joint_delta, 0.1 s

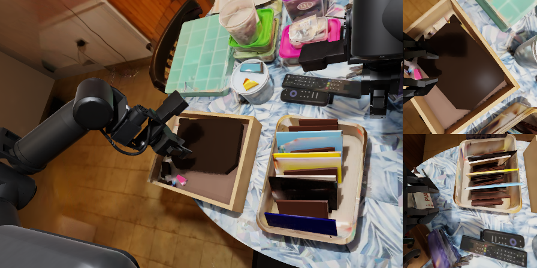R joints -101 -37 119 -98 -45 54 54, 422 -194 161, -23 2 -97, 97 -9 -23, 32. L joints -74 67 -84 -114 95 78 18, 335 288 137, 2 -4 -100, -70 -71 1, 41. Camera 156 -173 743, 29 53 -79, 16 -85 -51

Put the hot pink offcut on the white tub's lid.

R500500500500500500500501 L524559496475586469589501
